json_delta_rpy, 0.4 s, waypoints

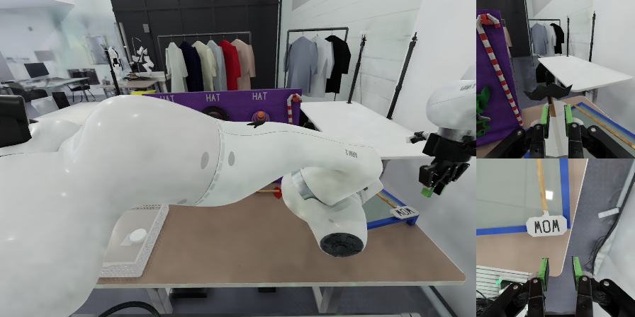R 420 -561 159, 0 1 -100, 23 -97 0, 32. L 491 -300 232, 94 -35 -3, -35 -94 -1, 20. Camera -74 -17 558, 88 2 -48, 1 -100 -4

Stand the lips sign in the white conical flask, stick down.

{"right": {"position": {"x": 0.0, "y": -0.1, "z": 0.0}, "grip": 0.40}, "left": {"position": {"x": -49.2, "y": 19.7, "z": 5.7}, "rotation": {"roll": -0.1, "pitch": -0.1, "yaw": 0.2}, "grip": 0.25}}
